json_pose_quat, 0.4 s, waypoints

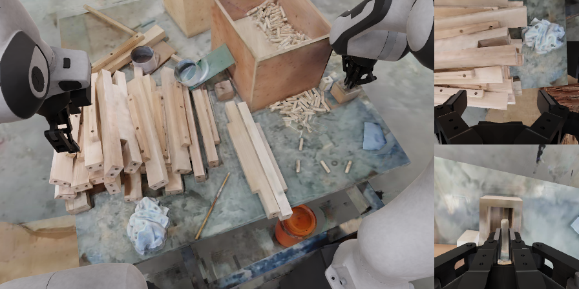R 523 -455 78, 0 0 -100, -95 -31 0, 8. L 337 299 315, 2 1 -100, -100 1 -2, 85. Camera -67 72 882, 48 -8 -87, -18 -98 -1
{"right": {"position": [0.523, -0.455, 0.078], "rotation": [0.003, -0.810, 0.586, 0.000], "gripper": 0.008}, "left": {"position": [0.337, 0.299, 0.315], "rotation": [0.010, -0.705, 0.709, -0.007], "gripper": 0.085}}

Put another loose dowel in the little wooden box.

{"right": {"position": [0.540, -0.460, 0.073], "rotation": [0.000, -0.791, 0.612, 0.001], "gripper": 0.022}}
